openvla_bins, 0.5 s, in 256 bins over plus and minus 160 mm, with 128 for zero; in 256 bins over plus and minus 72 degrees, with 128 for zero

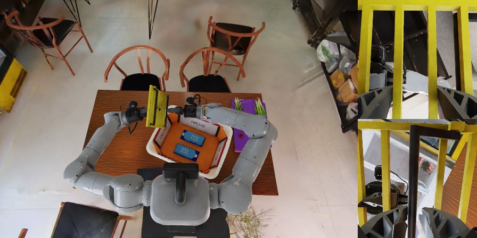R -56 -45 1196, -98 -7 17, 17 5 98, 17. L -113 -50 1115, 95 -27 -18, -20 -8 -98, 42. Camera 1305, -2 -47 -89

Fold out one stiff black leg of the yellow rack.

135 129 150 128 128 128 42 128 128 127 128 128 128 96
